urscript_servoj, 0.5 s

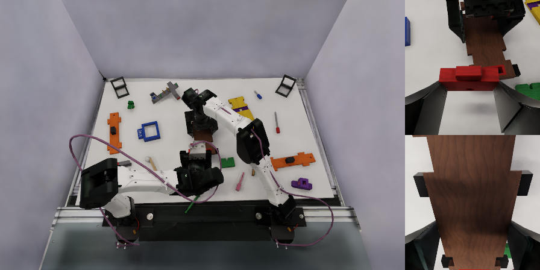R joints 41 138 128 -70 7 31, 365 6 60, 21 3 -98, 16 -99 1, 84. L joints -78 88 50 -15 -71 -53, 218 29 137, 97 2 -26, 2 -100 0, 63. Camera -184 -1 961, 51 1 -86, 0 -100 -1
servoj([0.7171, 2.4150, 2.2299, -1.2194, 0.1137, 0.5357]) # right
rq_move(27) # right
servoj([-1.3566, 1.5446, 0.8787, -0.2702, -1.2408, -0.9167]) # left
rq_move(84) # left

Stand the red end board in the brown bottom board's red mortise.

servoj([0.7287, 2.3941, 2.1148, -1.1085, 0.1617, 0.6698]) # right
rq_move(139) # right
rq_move(193) # left
